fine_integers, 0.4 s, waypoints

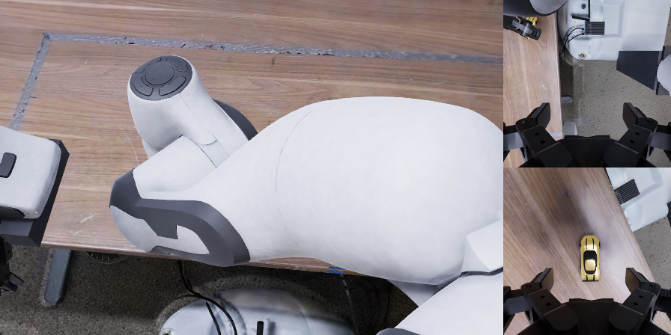R 493 115 64, 0 0 -100, -88 47 0, 85. L 324 250 294, -3 1 -100, -100 -1 3, 85. Camera 175 -17 814, 46 5 -89, 10 -99 0
49258,11503,6449,-16159,26888,28,8499,32392,25027,29374,22184,-22070,-492,8494

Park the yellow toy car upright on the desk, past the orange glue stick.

48832,11161,2164,-16473,26837,-22,8500,32391,25027,29373,22183,-22070,-492,8494
